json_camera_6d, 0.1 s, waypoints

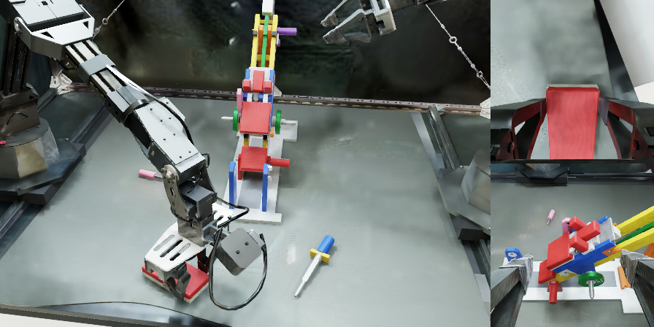R 149 -240 845, -91 26 31, 10 -58 81, 66. L -83 187 742, 0 84 54, -57 44 -69, 51. Camera 587, 0 -83 -56
{"right": {"position": [0.149, -0.240, 0.845], "rotation": [-0.391, -0.771, -0.503, 0.104, -0.580, 0.808], "gripper": 0.066}, "left": {"position": [-0.083, 0.187, 0.742], "rotation": [0.820, 0.311, -0.481, -0.572, 0.442, -0.691], "gripper": 0.051}}

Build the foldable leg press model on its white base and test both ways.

{"right": {"position": [0.150, -0.235, 0.839], "rotation": [-0.405, -0.810, -0.424, 0.107, -0.503, 0.858], "gripper": 0.036}, "left": {"position": [-0.082, 0.181, 0.737], "rotation": [0.821, 0.313, -0.478, -0.571, 0.447, -0.688], "gripper": 0.011}}
